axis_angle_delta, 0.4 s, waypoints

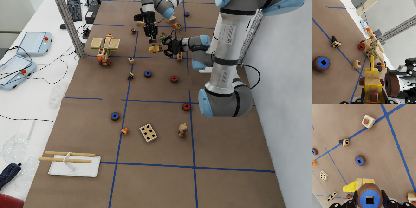R 451 48 188, -17 57 -80, -44 -77 -46, 52. L 402 86 165, 86 -31 -41, 17 -57 80, 31. Camera 385 1124 1007, 2 -57 -82, -100 -4 0

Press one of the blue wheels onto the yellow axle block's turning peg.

right position: 0.0 0.3 -0.5; rotation: 0.35 -0.45 0.82 3.2; gripper: 1.2
left position: 0.0 0.0 0.0; rotation: 0.26 -0.91 0.31 0.1; gripper: 0.0
